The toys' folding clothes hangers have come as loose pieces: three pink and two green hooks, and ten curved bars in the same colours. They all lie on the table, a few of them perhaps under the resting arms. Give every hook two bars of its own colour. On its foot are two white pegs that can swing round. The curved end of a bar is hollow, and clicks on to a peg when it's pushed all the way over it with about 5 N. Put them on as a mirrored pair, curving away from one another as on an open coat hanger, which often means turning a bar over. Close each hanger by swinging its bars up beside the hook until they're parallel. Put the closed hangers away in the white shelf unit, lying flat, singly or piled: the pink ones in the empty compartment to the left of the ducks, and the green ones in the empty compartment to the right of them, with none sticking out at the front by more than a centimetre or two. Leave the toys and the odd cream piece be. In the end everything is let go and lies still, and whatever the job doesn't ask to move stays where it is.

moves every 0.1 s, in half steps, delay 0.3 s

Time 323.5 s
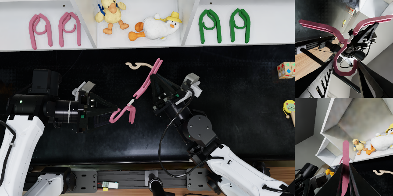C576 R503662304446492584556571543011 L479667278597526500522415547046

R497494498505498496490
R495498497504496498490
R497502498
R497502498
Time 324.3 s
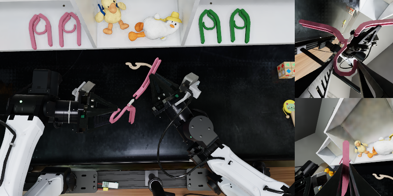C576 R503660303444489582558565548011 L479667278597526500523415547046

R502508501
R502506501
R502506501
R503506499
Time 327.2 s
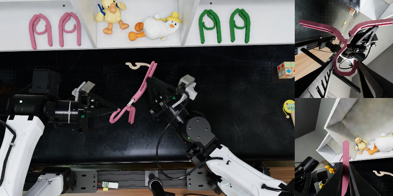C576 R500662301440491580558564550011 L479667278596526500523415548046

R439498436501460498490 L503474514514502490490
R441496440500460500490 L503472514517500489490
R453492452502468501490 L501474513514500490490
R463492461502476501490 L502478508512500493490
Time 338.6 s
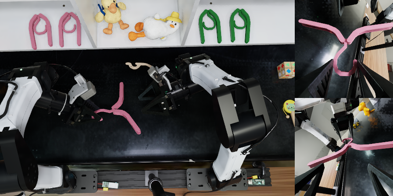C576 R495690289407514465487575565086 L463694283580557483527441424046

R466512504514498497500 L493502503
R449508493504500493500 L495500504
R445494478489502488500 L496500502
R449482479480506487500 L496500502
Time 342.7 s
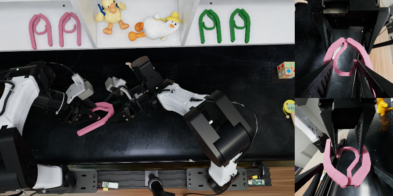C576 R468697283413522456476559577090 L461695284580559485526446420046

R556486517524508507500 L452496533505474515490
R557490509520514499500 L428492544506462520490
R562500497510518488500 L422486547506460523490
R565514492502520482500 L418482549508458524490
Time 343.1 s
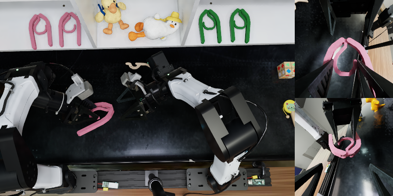C576 R478697286412524458481562576092 L461695284580559486526445421046

R566520491498522477500 L415480552510458525490
R566520491498522477500 L414476554510458525490
R566520491498522477500 L413474553508460524490
R566520491498522477500 L412474554509460523490
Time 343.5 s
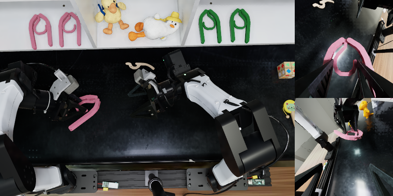C576 R488692289409530470490553584092 L448696291574568505550451429046

R566522491498522477500 L410474553511460524490
R564520490498522477500 L411472552511460524490
R565522488497522479500 L411470552511460524490
R565522488495522478500 L410470553511460524490
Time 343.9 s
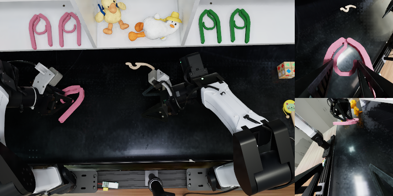C576 R498691289410539483506552585092 L436695298563575521569458440046

R565524488495522478500 L410468553511460524490
R565522488495522478500 L410468553510460521490
R565522488495522478500 L409470555511460519490
R565522488497522479500 L409472555511460519490
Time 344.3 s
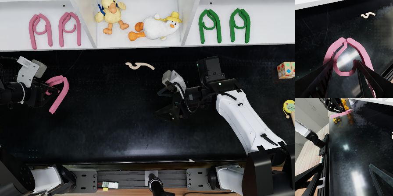C576 R507690289412547493520550584092 L424695305551579533581467452046

R564524487497522479500 L409478555511462517490
R565524485495522478500 L410482556509462515490
R563524484495522478500 L409484558510462514490
R565524485494522480500 L412482562513462513490
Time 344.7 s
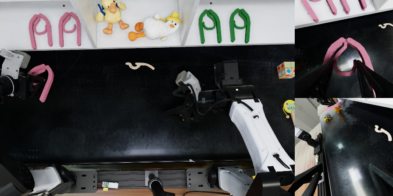C576 R518688289418556507538545581092 L411692314534581548593480468046

R565524485494520480500 L412482562513462513490
R564524487494520480500 L415482564514464512490
R561520487494520480500 L416484567514464512490
R558518488494520480500 L421486570515466510490
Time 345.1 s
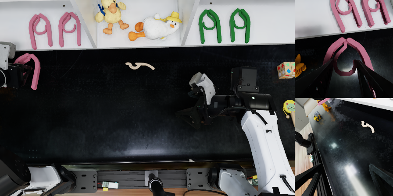C576 R529687289426564518553539575092 L399692323519579558598489484046

R556516491496522481500 L424488572514470507490
R552516494497522479500 L435490577508480505490
R546516492496522481500 L443490582507488504490
R540518490493524481500 L456490586506496506490
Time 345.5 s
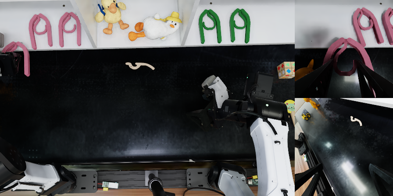C576 R538688288435571527565533568092 L388693333506575566600494498046

R537520491490526482500 L468492585506500506490
R533522490489528483500 L483492577506502506490
R533526490489530483500 L490492566504500505490
R530528491489530483500 L491492554
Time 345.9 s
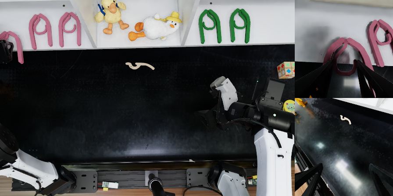C576 R545686288447576537575522563092 L380695344502574567600494504046

R525530490488532485500 L490490548504498505490
R523532491488532485500 L491490542501498506490
R520532492488532485500 L492490538501498506490
R520532492487532484500 L491490535503498507490
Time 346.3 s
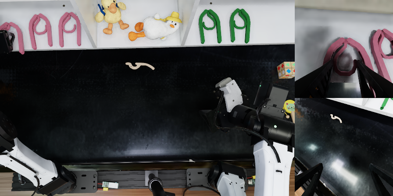C576 R549685288459580545584513553092 L380697353503574568600494502046

R522532493488532482500 L491488532504498505490
R524532492487528487500 L490492529504496505490
R526532493488524490500 L490492529504496505490
R523532494490518493500 L492496531504498505490
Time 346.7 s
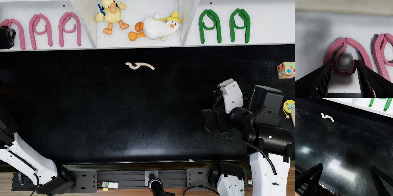C576 R551685287472582550590505542092 L380698357503574567600494502046

R519530493491510496500 L492498531504498505490
R513530494491506499500 L491498525503498507490
R509530494490504501500 L492498519
R506530494490504501500 L493498517
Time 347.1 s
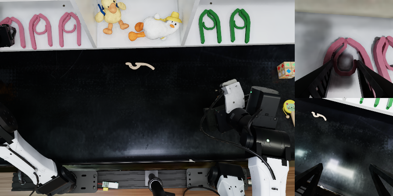C576 R554685287481584551594501534092 L379698359503574568600494502046

R503530495490502501500 L493498517
R502530494490502501500 L492498516
R503530495490502501500 L492498516
R503522495493502500500 L495498511
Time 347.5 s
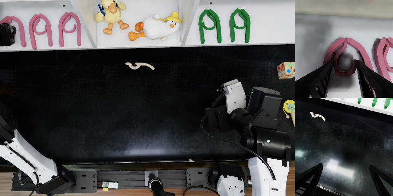C576 R555685287482584551595500533092 L379698360502573568600495502046

R504514498 L496498507
R503508499 L496498502
R503504499 L496498502
hold
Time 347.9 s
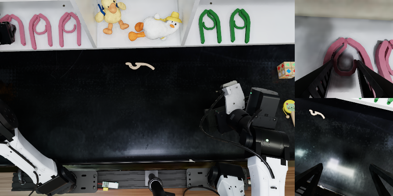C576 R555687286482585550595502532092 L379698361501573568600496503046

hold
hold
hold
L500498500500500500514
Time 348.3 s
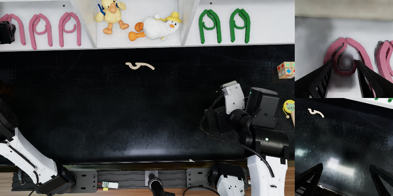C576 R555688286482585549595501532092 L379698362500573568600497503046

L500498500500500500511
L500498500500500500509
hold
hold
hold
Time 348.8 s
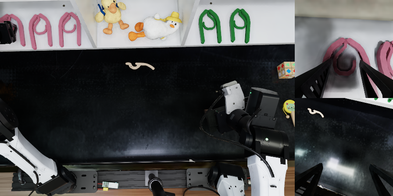C576 R555688286482585549595501532092 L378698362500573568600497503057

L500490500
L500482500
L501476498514500500500
L502472497529500500500
L509484487519500496500
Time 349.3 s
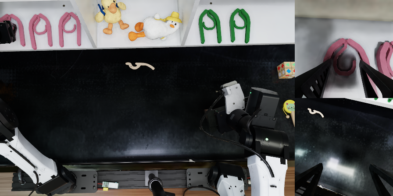C576 R555688286482585549595501532092 L378698362500573568600497503057

L515486477507502493500
L510476481506502494500
L508478481505502496500
L507478483
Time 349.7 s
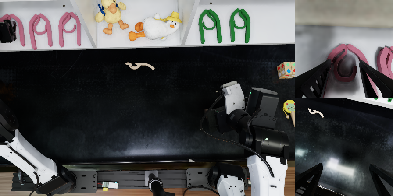C576 R555688286482585549595501532092 L378697364498566575600499503057

L504476483
L500478486
L498486492
L499496494
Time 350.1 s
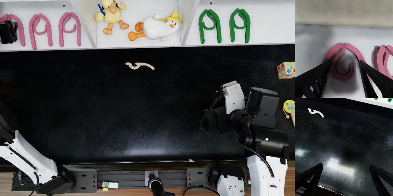C576 R555688286482585549595501532092 L379697364500566575600497503057

L501504498
L500504500
hold
hold
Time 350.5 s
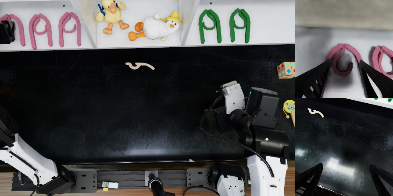C576 R555688286482585549595501532092 L379694362501564577600496502057

L498502506499500502536
L498502511499500502536
L498502521499500502517
L497502529496500502500
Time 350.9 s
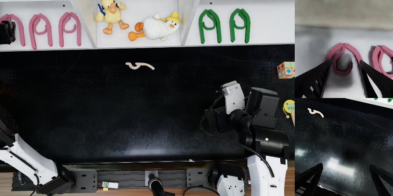C576 R555688286482585549595501532092 L379694362501564577600496502066

L498502544
L495514552494500506500
L500528548492500504500
L505532547491502503500
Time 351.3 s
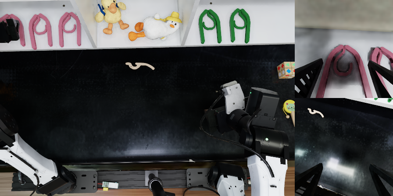C576 R555688286482585549595501532092 L379691363500564577600496502092

L505530539492502504500
L503526535494500506500
L504532527493500503500
L505536522493500503500
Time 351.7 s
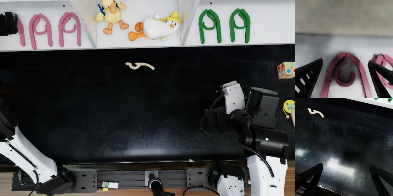C576 R555688286482585549595501532092 L377691369500565576600497502092

L507542519494502501500
L507542519
L507544519
L508546517494502501500
